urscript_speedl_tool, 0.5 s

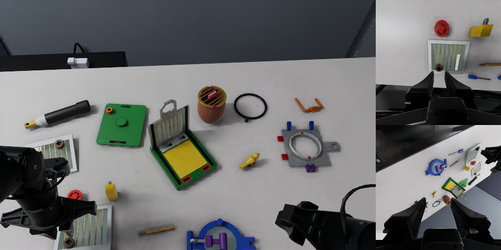R 169 485 159, -32 83 45, -85 -46 25, 59. L -249 645 210, 2 99 -11, 99 0 14, 25. Camera 719, 0 81 59, 100 0 0

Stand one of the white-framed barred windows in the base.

speedl(in_tool([0.000, 0.000, 0.000, 0.00, 0.00, 0.00]), a=5) # right
rq_move(104) # right
speedl(in_tool([0.000, 0.000, 0.023, -0.01, -0.02, 0.02]), a=5) # left
rq_move(156) # left
